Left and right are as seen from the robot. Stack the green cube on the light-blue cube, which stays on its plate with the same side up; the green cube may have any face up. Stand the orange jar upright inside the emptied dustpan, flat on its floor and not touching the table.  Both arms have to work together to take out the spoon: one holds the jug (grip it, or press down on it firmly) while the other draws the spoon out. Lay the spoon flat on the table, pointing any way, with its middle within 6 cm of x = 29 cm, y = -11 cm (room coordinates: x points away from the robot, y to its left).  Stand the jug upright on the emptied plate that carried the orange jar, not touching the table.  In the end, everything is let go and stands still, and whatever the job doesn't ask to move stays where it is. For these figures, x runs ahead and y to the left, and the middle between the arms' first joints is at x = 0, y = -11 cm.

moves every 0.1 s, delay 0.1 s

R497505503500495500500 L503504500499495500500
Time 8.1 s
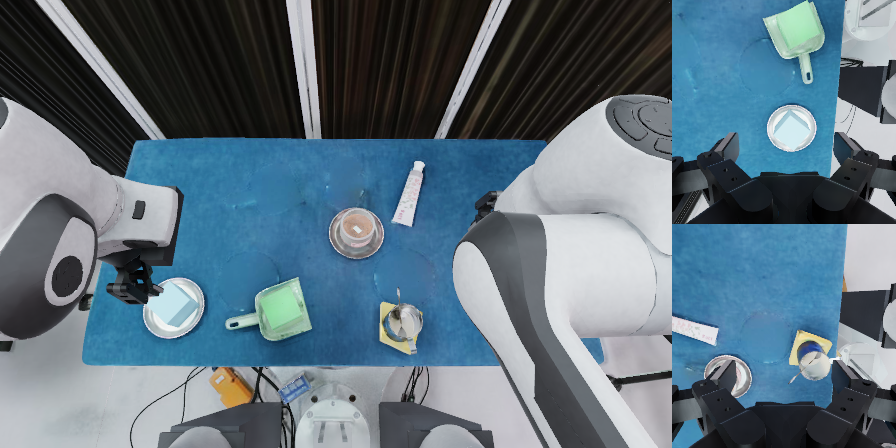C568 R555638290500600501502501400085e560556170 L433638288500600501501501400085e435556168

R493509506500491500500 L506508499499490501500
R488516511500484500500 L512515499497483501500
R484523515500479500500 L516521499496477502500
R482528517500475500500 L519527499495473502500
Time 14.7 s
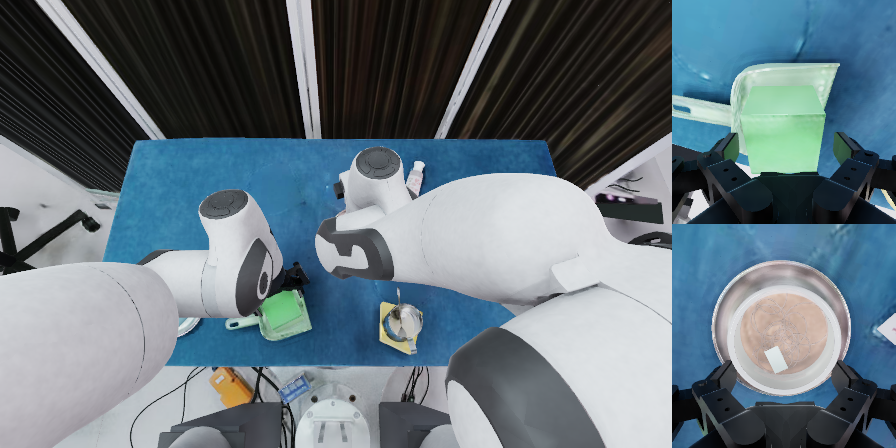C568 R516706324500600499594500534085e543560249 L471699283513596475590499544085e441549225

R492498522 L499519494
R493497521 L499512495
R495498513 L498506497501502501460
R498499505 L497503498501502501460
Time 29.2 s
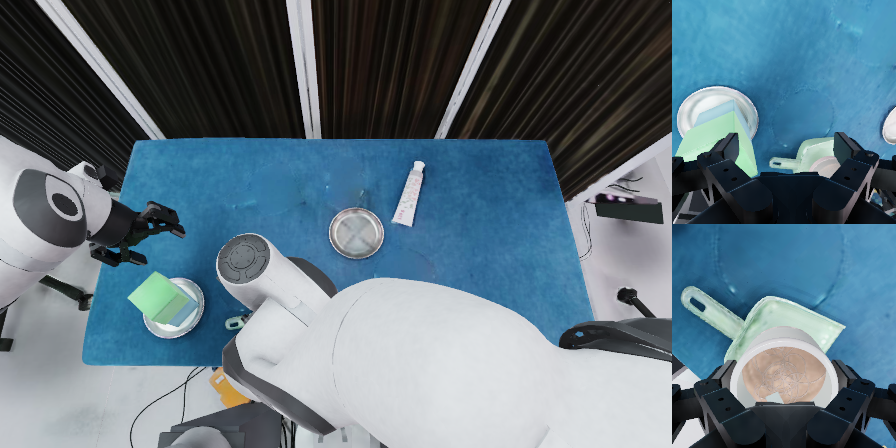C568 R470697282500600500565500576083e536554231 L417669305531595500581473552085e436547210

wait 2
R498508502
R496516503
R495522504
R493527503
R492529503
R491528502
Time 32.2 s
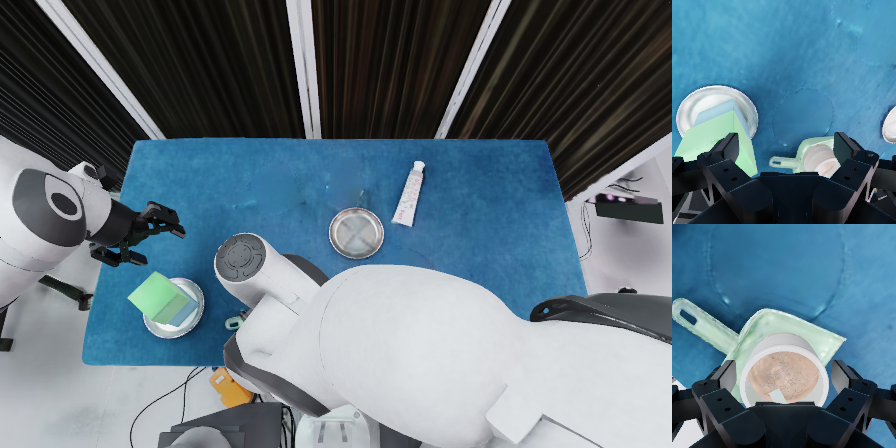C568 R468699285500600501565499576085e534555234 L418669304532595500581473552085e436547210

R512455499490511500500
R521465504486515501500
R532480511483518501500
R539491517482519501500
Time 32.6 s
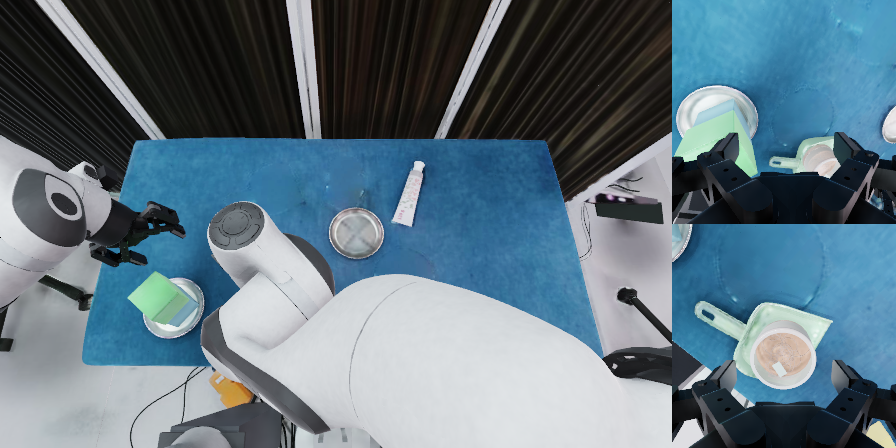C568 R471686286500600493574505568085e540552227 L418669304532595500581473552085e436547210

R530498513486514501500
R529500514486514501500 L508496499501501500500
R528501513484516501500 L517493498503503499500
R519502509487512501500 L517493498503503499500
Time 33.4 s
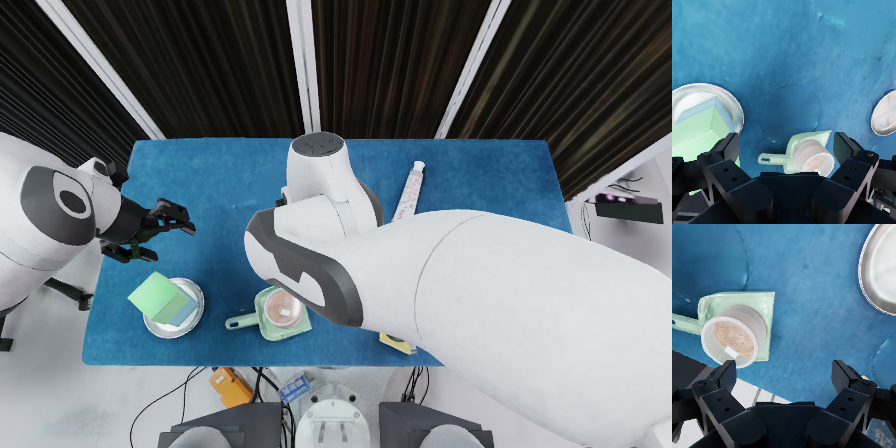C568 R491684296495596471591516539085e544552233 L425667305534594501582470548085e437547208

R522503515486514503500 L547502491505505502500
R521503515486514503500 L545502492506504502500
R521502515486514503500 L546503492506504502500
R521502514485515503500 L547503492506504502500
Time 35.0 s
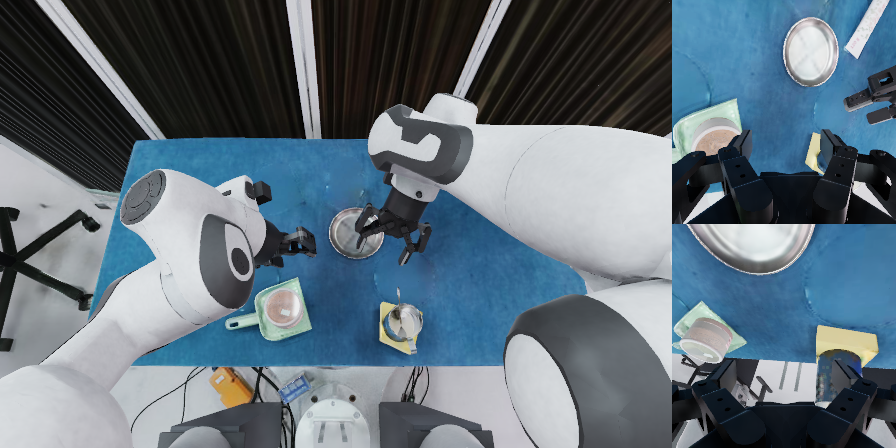C568 R523684304469575442595521477085e553559249 L482666300541591508589458518062e443548195

R516500483486517502500 L539504483511511500488
R516500478486517502500 L539504482512512500500
R517500474486518502500 L539505481513512500500
R515500474486517502500 L535505482512512500500
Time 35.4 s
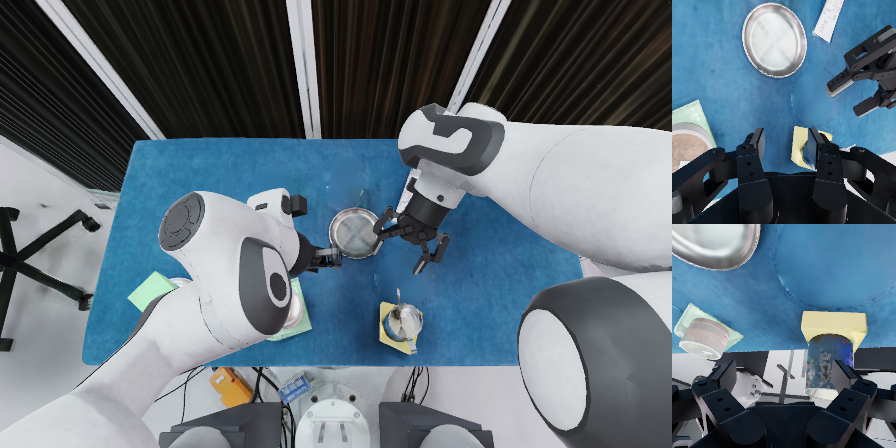C568 R531684300459568439590517459085e557559251 L497666295545588512589454502040e443548193

R517499471486518502500 L536506481512513500500
R517497470486519502500 L535507482512513500500
R514497472487518502500 L531508484512512500500
R512496474488517502500 L528508486511511501500
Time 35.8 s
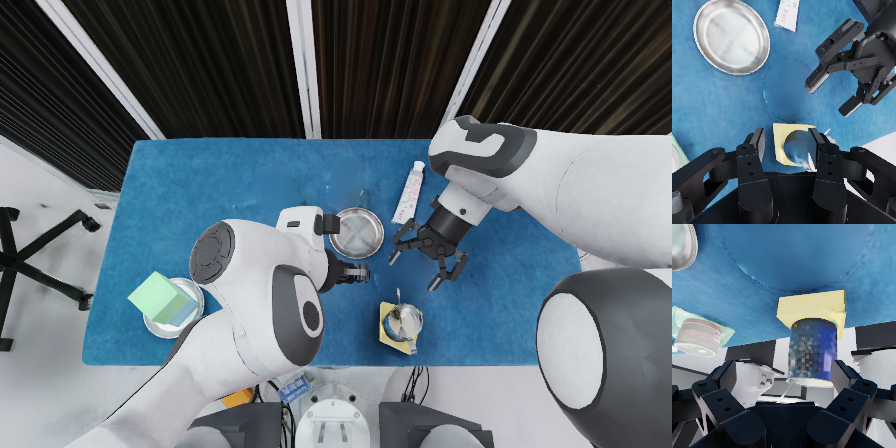C568 R538685293450560438582510444085e560559251 L509665290549586516587453485040e442548192

R509495477490515502500 L524508488510510501500
R507495480491514502500 L521507491508508501500
R504494483493512502500 L518506493507507501500
R502494486494510502500 L514506495506505501500
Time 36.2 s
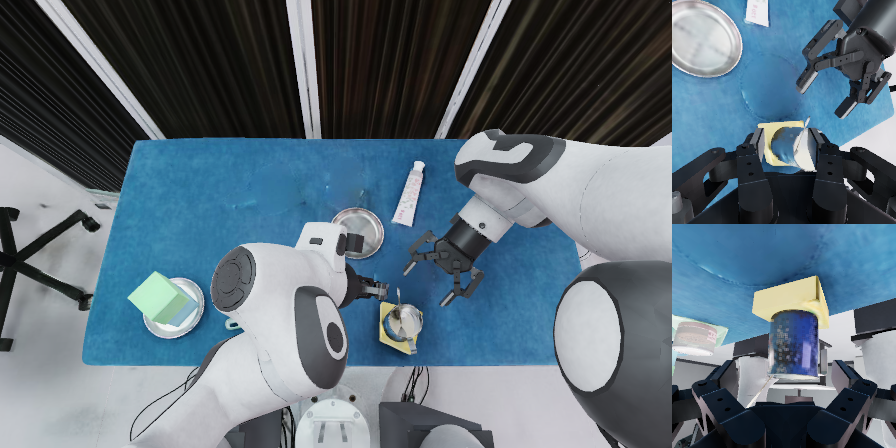C568 R544685287443554439575504434085e563559250 L517666285552584517584453472040e442548193

R498496489495509502500 L512506497506504501500
R496498492495508502500 L510506497505503501500
R495500493496508502500 L510505497505503501500
R495502494496508502500 L509505497504503501500
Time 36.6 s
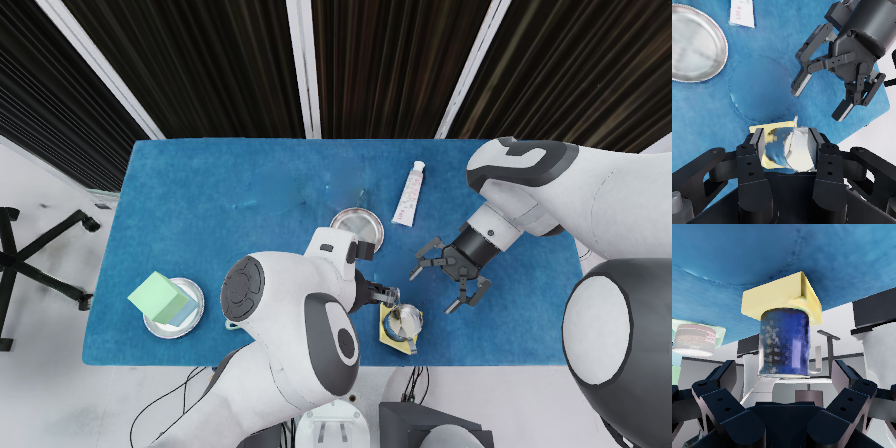C568 R546686284439552440571502430085e564559250 L521666284554582518582453466040e443548195

R496504495496508502500 L509505497505503502500
R496505496496507502500 L507505498504503502500
R496504498497506502500 L505506499503501502500
R495503499497505502500 L502506500502500502500
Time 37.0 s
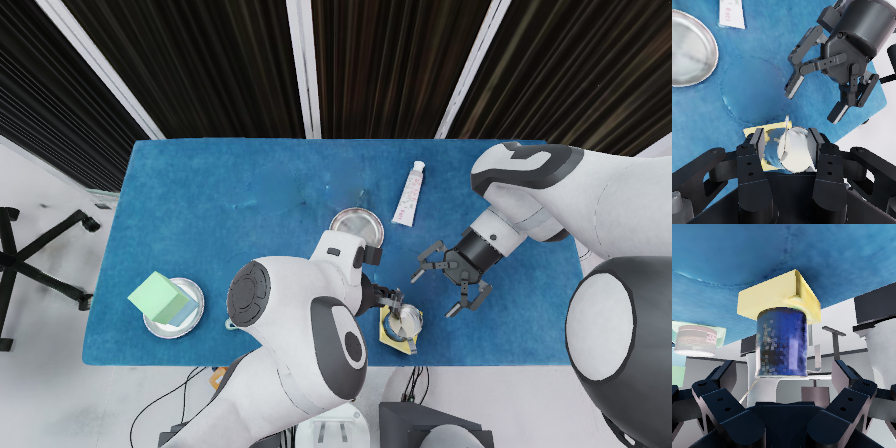C568 R547686283437550441568500427085e565559250 L523666283555581518580454462040e443548196

R494502500498504502500 L501506500502500502500
R494501500498504502500 L500505500502500502500
R494501501498504502500 L500505500502500502500
R494501501498504502500 L500505501502500502500
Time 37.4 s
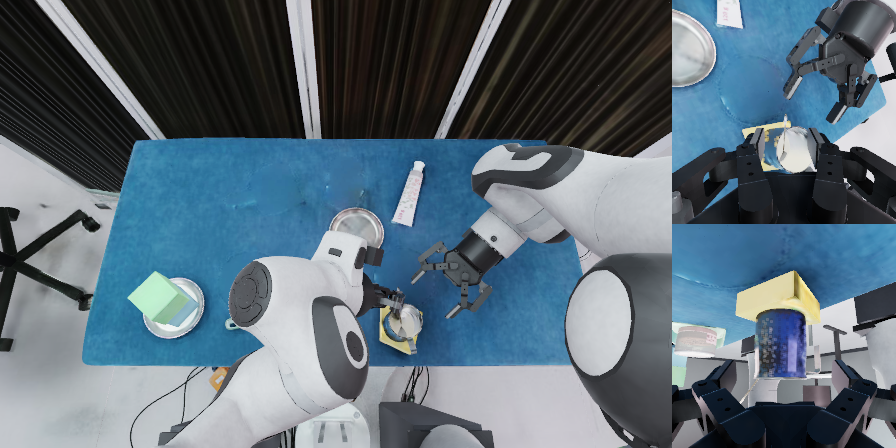C568 R547687283437550441568500427085e565560251 L523666283555581518580454462040e443548196

R494501501498503502500 L500505501502499502500
R494501501498503501500 L500505501502499502500
R494501501499503501500 L500505500502499502500
R494501501499503501500 L500505500502500502500
R494501501499503502500 L500505500502500502500
R494501501499503502500 L500505500502500502500
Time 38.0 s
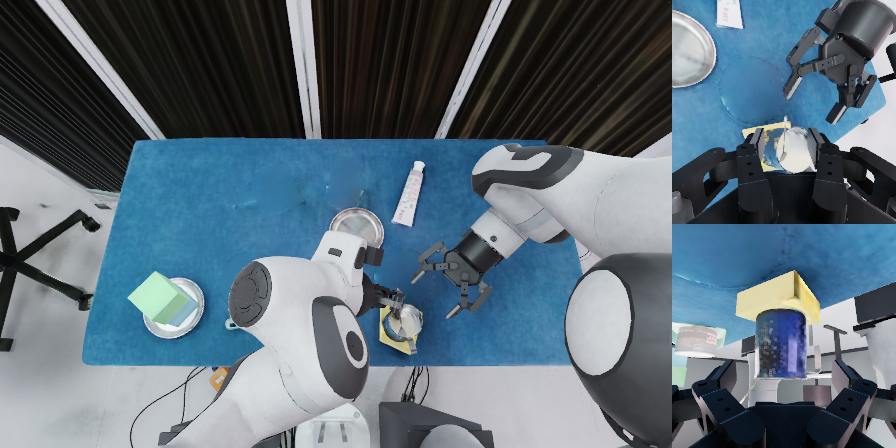C568 R547687283436550441568500427085e565560251 L523666283556581518580454462040e443548196

R494501501499503502500 L500505500502499502500
R494501501499503502500 L500505500502499502500
R494501501499503502500 L500505500502499502500
R495501500499503501500 L500505500502500502500
R496501499 L500505500502500502500
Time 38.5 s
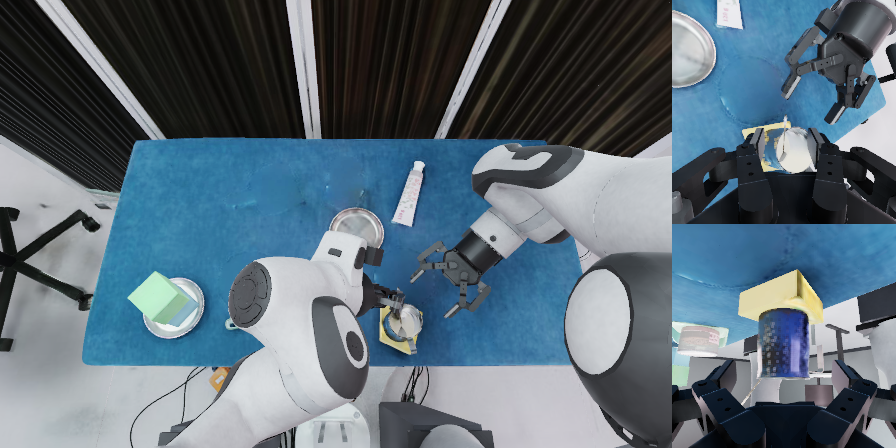C568 R546687283435549442567500426085e565560251 L523666283556581518580454462040e443548196

R498500499 L500505500502500502500
L500505500502499502500
L500505500502499502500
L500505500502499502500
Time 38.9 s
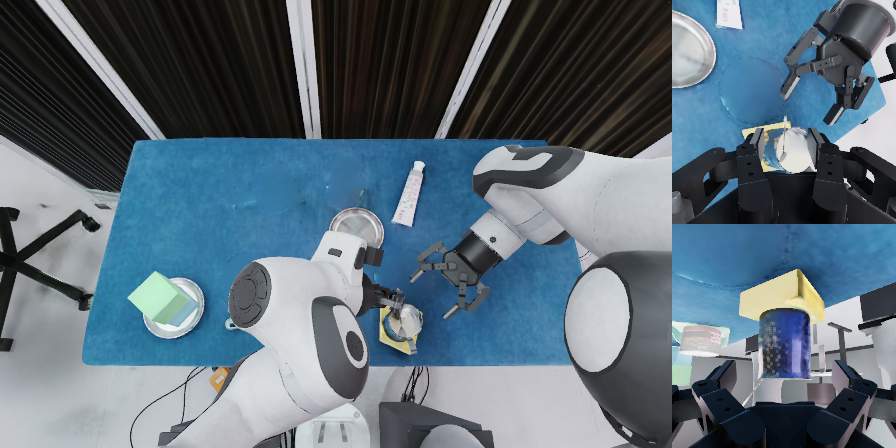C568 R546687283434549442566500425085e565560251 L523666283556581518580454462040e443548196

L500505500502500503500
L500505500502500503500
L500505500502500503500
L499505500502500503500
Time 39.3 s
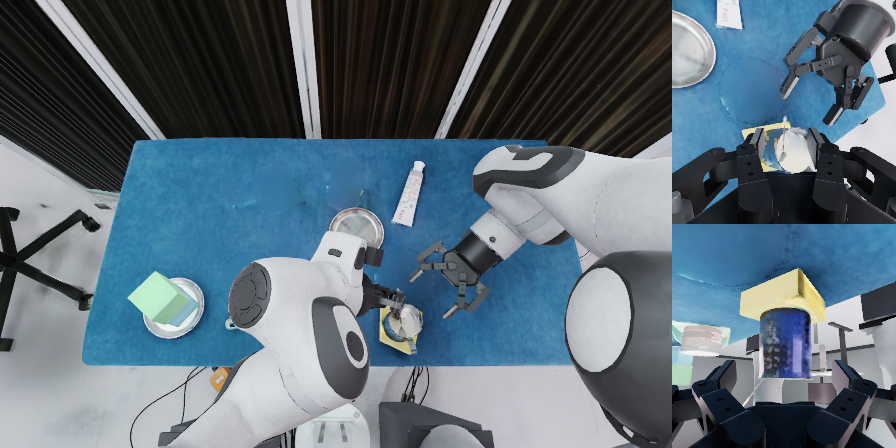C568 R546687283434549442566500425085e566560251 L524666283556581518580453462040e443548196

L499505500502500503500
L499505500502500503500
R493506494500499500500 L505513502502500503500
R487512488 L510520503502500503500
R482516483 L516526504
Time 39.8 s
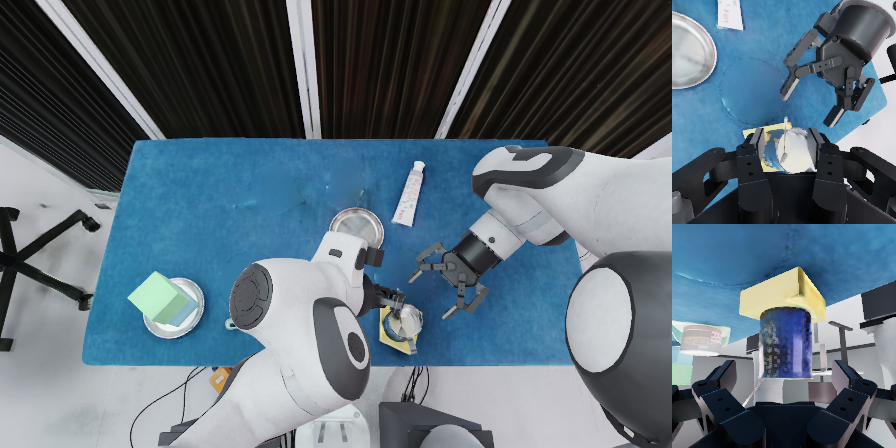C568 R545687282434548442566500425085e566560251 L524666283555581519580454462040e444548197

R480520481 L519529505
R480521481 L519529506
R480521482502498499500 L518528507
R482519484503498499500 L516526507
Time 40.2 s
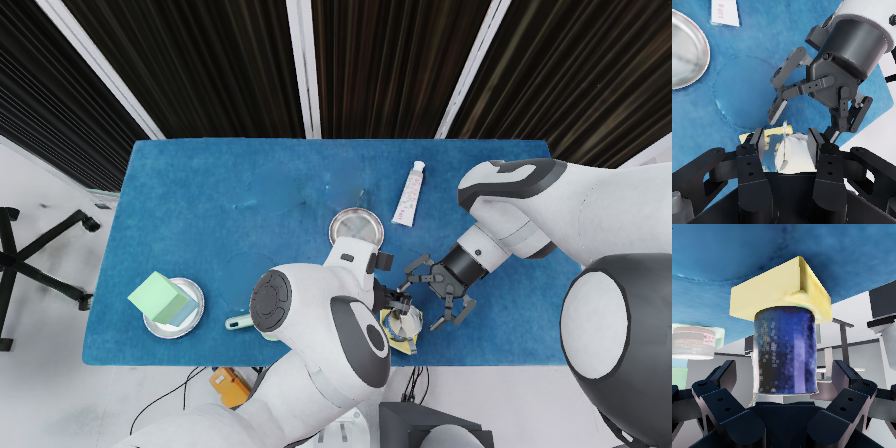C568 R539691277434547442565498424085e564560251 L528673284555581519580455461040e447548207

R483518485503498500500 L514523506
R489514490503498500500 L510517505
R495511495503498500500 L506511503
R499508499504498500460 L504507502
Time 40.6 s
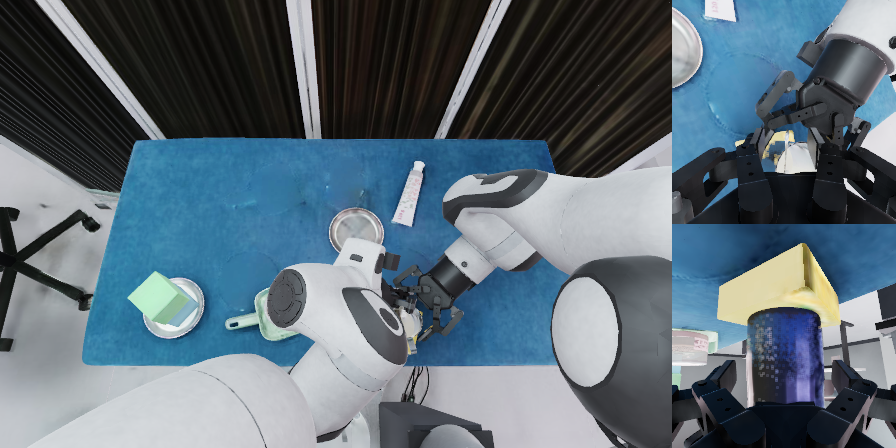C568 R534694272434546441565497424085e563560252 L531678285555581519580455461040e451549217

R501507502504498500460 L502503501
R501507502504498500460 L501502501
R501506501504498500460
R501506501504498500460
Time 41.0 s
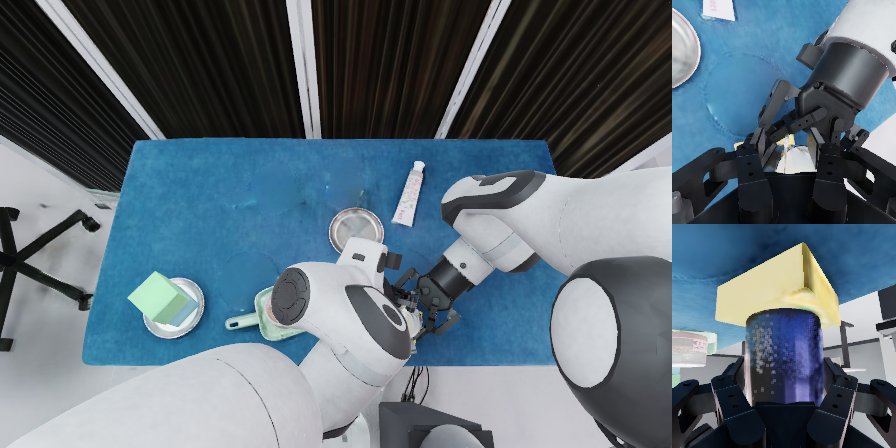C568 R534694272434547441565497424065e563560252 L532679286555582518580455461040e451550219

R501506501504498500460 L500502500
R501506501504498500460 L500502500
R501506501503498500490 L500502499
R501506501503498500490
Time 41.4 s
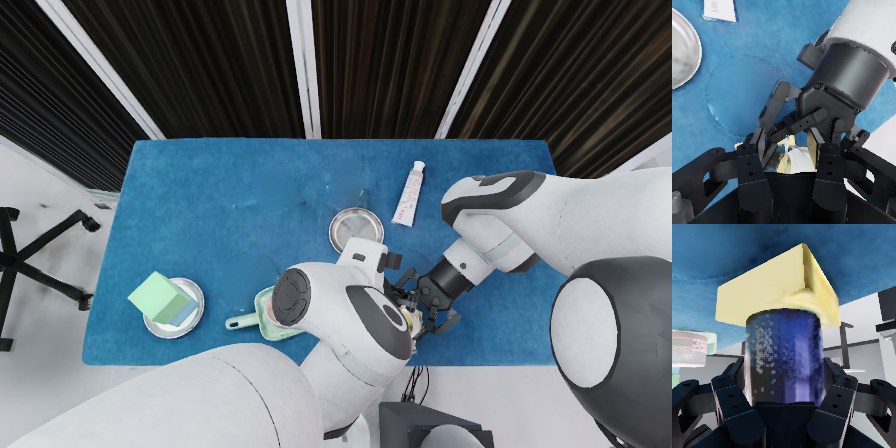C568 R534695272434547441566498425065e563560252 L532679286554582519581455461040e451550219

R501505501
R501504501
R501504501 L500502500501499501460
R501504501 L500501500500500501460
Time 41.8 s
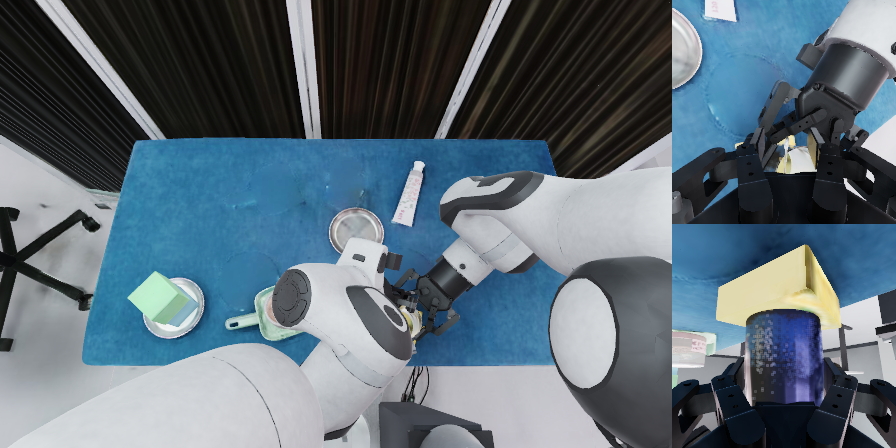C568 R533695272435548441566499425065e563560252 L532679286554582519581456461038e451550219

R501504501 L501501500500500500464
R501504502 L501501500500500500473
R501504502 L500500500500500500483
R501503502 L500500500500500500493
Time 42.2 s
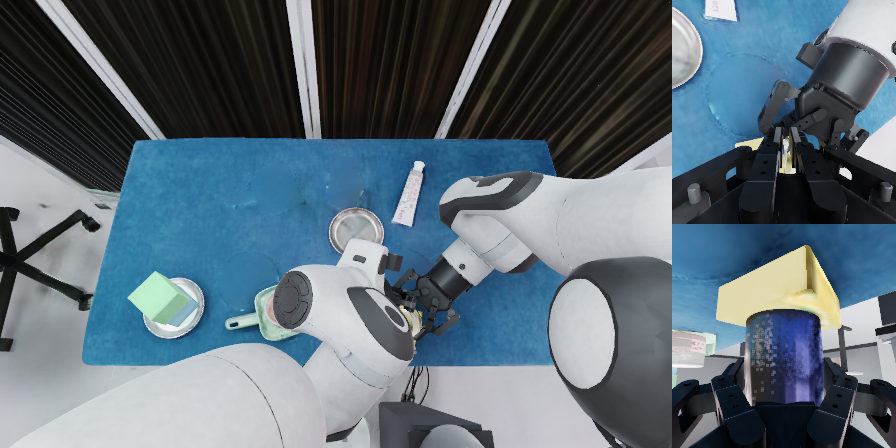C568 R533695272435548441567499426065e562560252 L532679285554582520581456461005e452550219

R502503502
R502503502
R502503502
R502503502
R502503502
R502503502
R501503502
R501503502
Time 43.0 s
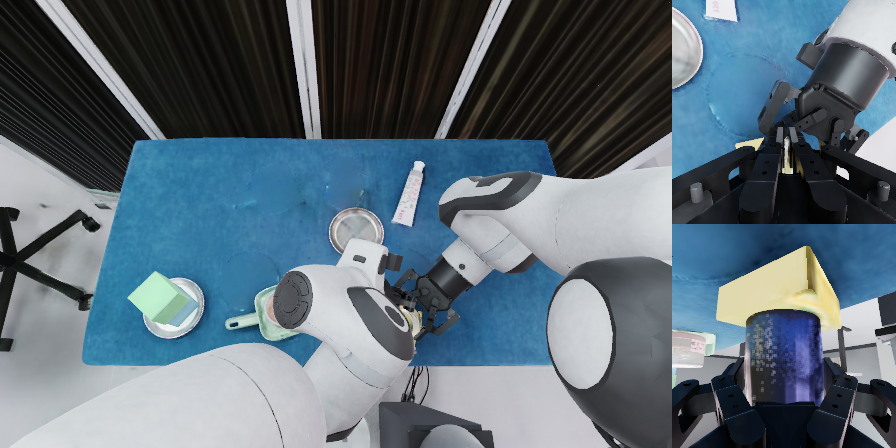C568 R533695272435548441567500426065e562560252 L532679286554582520581456461003e452550219

R501503502
R501503502
R501503502
R501502502 L500492502
R501502502 L499484504
R501502502 L498471507
R501502502 L495458509
R501502501 L491450509
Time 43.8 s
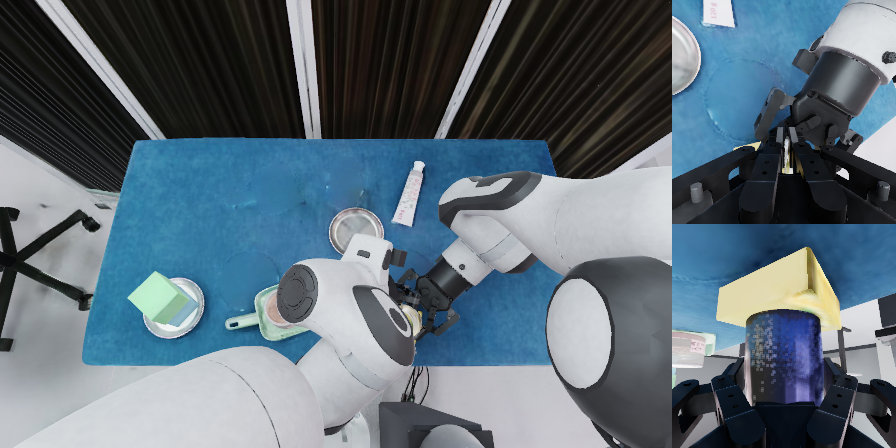C568 R533696272435548441567500426065e562560252 L534676287554582519581456461003e451549217

R501502501 L485447508
R501502501 L481448506
R501502501 L479450504
R501502501 L474455498
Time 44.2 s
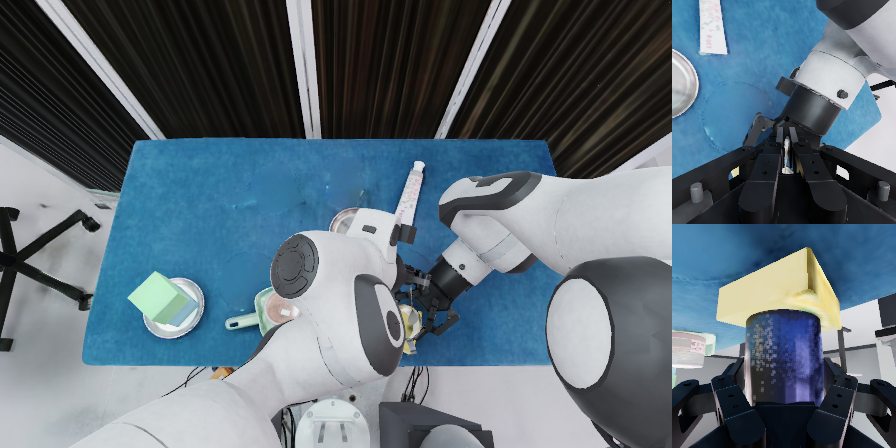C568 R534696272435548441567500426065e562560252 L535661292556581520580455460003e447548206

R501502501 L471462492498498502497
R501502501 L470469489498498503497
R501502501 L473480488499498503497
R501502501 L473487487499498503497
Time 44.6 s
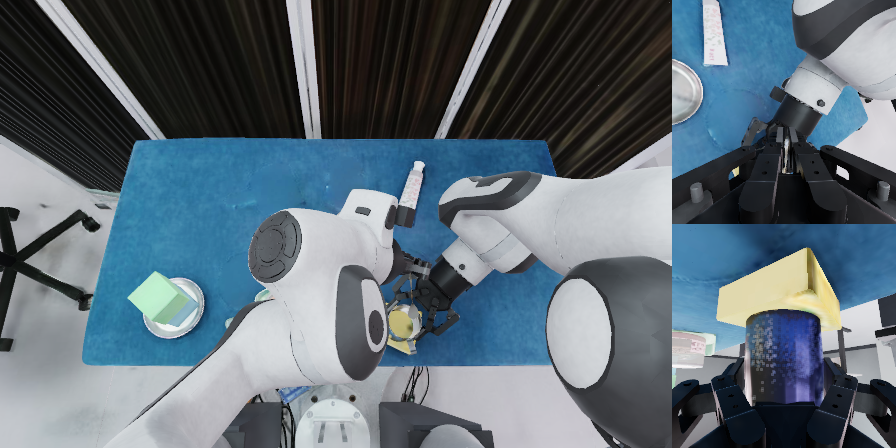C568 R534696272435548441567500426065e562560252 L532649292556580520579454460003e443548194

R501502501 L474492486498498503497
R501502501 L474494487498498503497
R501502501 L476495488498498503497
R501502501 L477495489498498503497
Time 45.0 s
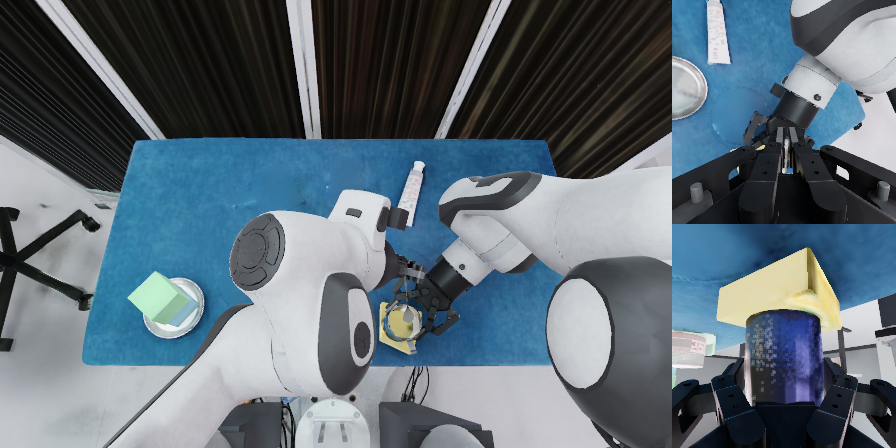C568 R534696272435548441567500426065e562560252 L529645290556580520579455460003e440549187

R501502501 L478495489498498503497
R501502501 L479496489498498503497
R501502501 L479496490498498503497
R501502501 L481498491498498503497
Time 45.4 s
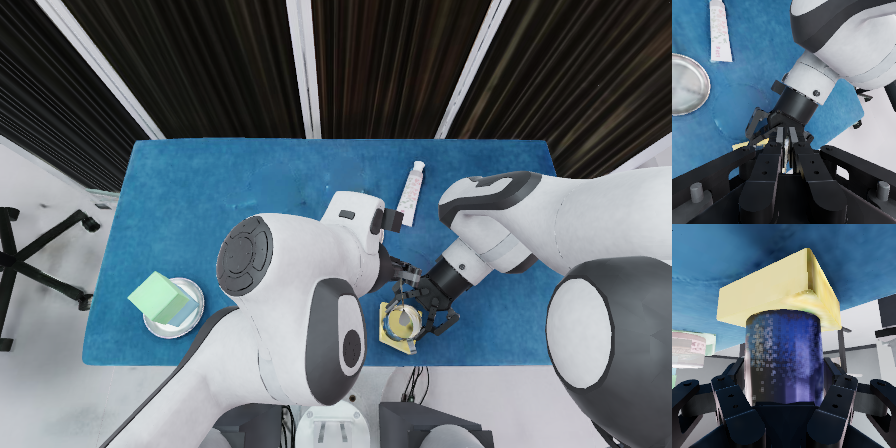C568 R534696272435548441567500426065e562560252 L527643288556581520580455460003e439550183

R501502501 L482500493498498502497
R501502501 L484502494498499502497
R501502501 L485503495498499502497
R501502501 L487503495498499502497
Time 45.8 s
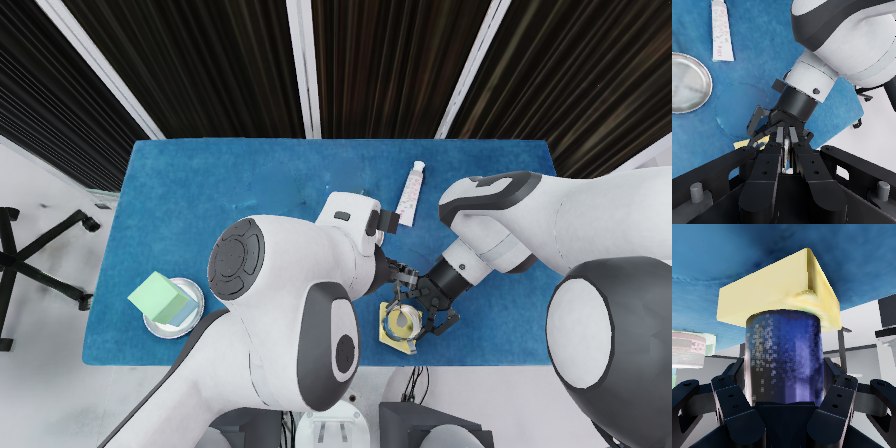C568 R534696272435548441567500426065e562560252 L525642287556581520580455460003e438551181

R501502501 L487503495499499503497
R501502501 L488503494499499503497
R501502501 L488503494499499503497
R501502501 L488503494499499502497
R501502501 L488503494498499502497
R501502501 L488503494498499502497
R501502501 L488503494498499502497
L488503495498499502497
L488503495499499502497
L489502496
